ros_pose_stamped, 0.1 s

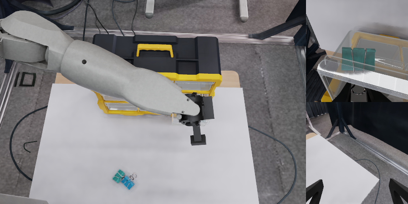R 440 -236 230, 93 2 -37, 2 -100 0, 89. L 605 58 187, 43 12 -89, -73 63 -27, 20. Camera 293 -88 948, 26 31 -91, 76 -65 0
right_pose: {position: {x: 0.4403, y: -0.2364, z: 0.2297}, orientation: {x: -0.829, y: -0.008, z: -0.559, w: 0.007}}
right_gripper: {position: 0.0893}
left_pose: {position: {x: 0.6054, y: 0.0580, z: 0.1873}, orientation: {x: -0.431, y: 0.872, z: -0.043, w: 0.228}}
left_gripper: {position: 0.0196}

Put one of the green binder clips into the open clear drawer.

right_gripper: {position: 0.0899}
left_pose: {position: {x: 0.6054, y: 0.0601, z: 0.1853}, orientation: {x: -0.432, y: 0.873, z: -0.044, w: 0.222}}
left_gripper: {position: 0.0346}
